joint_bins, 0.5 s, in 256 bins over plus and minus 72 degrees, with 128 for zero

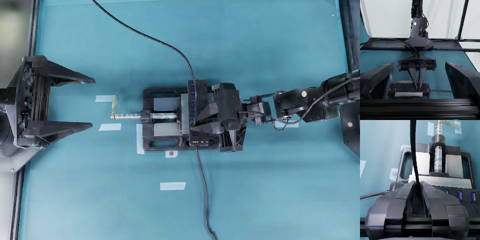R joints -3 12 46 -15 -27 7, 2 -16 77, -7 85 -53, 100 9 2, 7. L joints 0 -53 69 0 -14 -1, -1 177 296, 0 -100 -4, -100 0 2, 70. Camera -149 -3 799, 22 4 -98, -1 -100 -4

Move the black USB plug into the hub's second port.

128 124 129 127 130 129 110 128 128 128 128 128 128 255
